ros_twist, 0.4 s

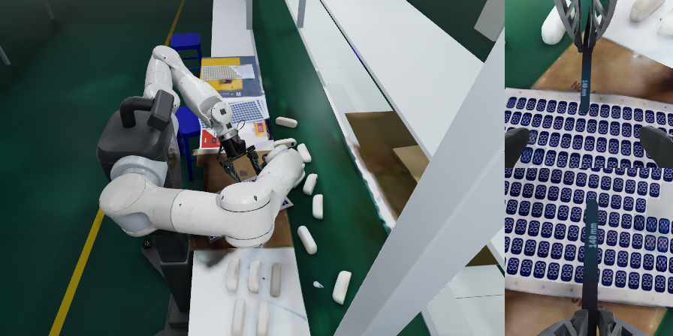R 350 21 111, -16 26 -95, 85 53 0, 8. L 287 124 136, 38 -60 -71, -85 -53 0, 73. Camera 245 -683 995, 5 70 -71, 100 -7 0

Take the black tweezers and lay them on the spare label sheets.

right_twist: {linear: {x: 0.001, y: 0.000, z: 0.000}, angular: {x: 0.00, y: 0.00, z: 0.00}}
right_gripper: {position: 0.000}
left_twist: {linear: {x: 0.081, y: -0.131, z: -0.071}, angular: {x: -0.02, y: 0.00, z: 0.02}}
left_gripper: {position: 0.074}
